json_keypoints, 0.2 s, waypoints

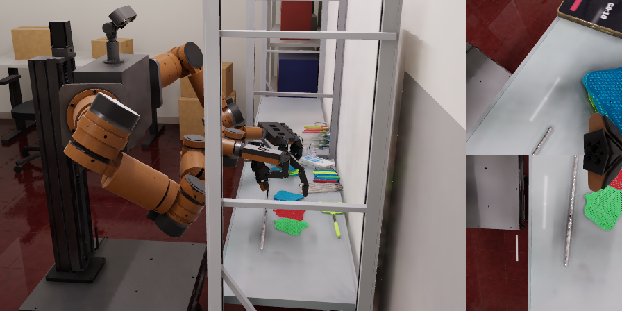R 487 -158 143, -1 0 -100, -77 64 1, 112, tips -94 -58 161, -150 -178 145, -125 -198 142, -37 -90 43, -19 -109 35. L 507 358 46, -9 1 -100, 22 97 -1, 84, tips -91 64 156, -133 161 150, -102 173 150, -37 90 43, -19 109 34. Camera 508 -1777 851, -9 93 -34, 100 10 0
{"right": {"points": [487.5, -158.0, 263.4, 537.6, -200.2, 143.0, 436.1, -115.5, 143.7], "thumb": [-94.3, -58.4, 160.7], "index": [-150.1, -177.7, 145.1], "middle": [-125.4, -198.4, 142.2], "ring": [-36.8, -89.9, 42.9], "little": [-19.1, -109.2, 34.5]}, "left": {"points": [518.7, 356.0, 165.5, 519.1, 408.3, 45.7, 495.8, 307.2, 46.4], "thumb": [-90.6, 64.1, 156.5], "index": [-133.3, 160.6, 149.7], "middle": [-102.3, 173.1, 149.9], "ring": [-36.8, 90.3, 42.5], "little": [-18.5, 109.2, 34.1]}}

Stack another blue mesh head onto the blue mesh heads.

{"right": {"points": [487.6, -157.9, 263.2, 537.6, -200.0, 142.9, 436.4, -115.5, 143.5], "thumb": [-93.7, -58.4, 160.6], "index": [-150.3, -177.9, 145.0], "middle": [-126.1, -199.1, 141.7], "ring": [-37.1, -90.3, 42.8], "little": [-19.0, -109.3, 35.0]}, "left": {"points": [518.6, 353.3, 176.1, 519.2, 404.3, 56.1, 496.2, 304.7, 57.1], "thumb": [-90.1, 63.8, 156.6], "index": [-133.0, 160.2, 149.8], "ring": [-36.6, 90.3, 43.1], "little": [-18.6, 109.2, 34.0]}}
